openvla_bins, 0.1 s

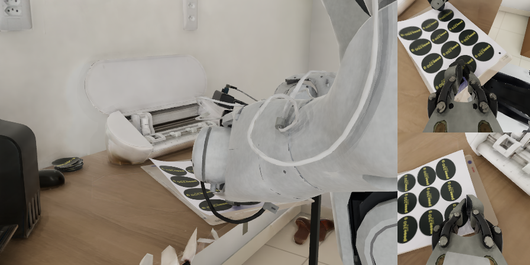R 29 53 998, -84 55 -5, -21 -24 95, 0. L 84 109 769, 15 30 94, 98 9 -18, 0. Camera 310, 0 -97 -23

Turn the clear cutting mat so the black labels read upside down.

124 128 127 128 128 128 0 129 128 128 128 128 128 0
